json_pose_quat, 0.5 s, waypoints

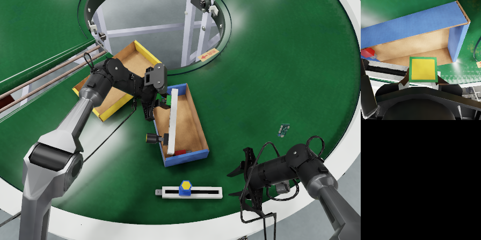R 218 -188 82, 1 55 -84, 100 -1 1, 50. L 471 -5 108, 8 -67 -74, 99 0 10, 32. Camera -2 2 850, 48 -6 -88, -2 -100 5
{"right": {"position": [0.218, -0.188, 0.082], "rotation": [0.198, -0.680, -0.676, -0.206], "gripper": 0.050}, "left": {"position": [0.471, -0.005, 0.108], "rotation": [0.288, 0.670, 0.647, -0.221], "gripper": 0.032}}

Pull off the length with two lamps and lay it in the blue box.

{"right": {"position": [0.216, -0.188, 0.081], "rotation": [0.199, -0.681, -0.676, -0.200]}, "left": {"position": [0.482, -0.030, 0.132], "rotation": [0.347, 0.645, 0.627, -0.264], "gripper": 0.001}}
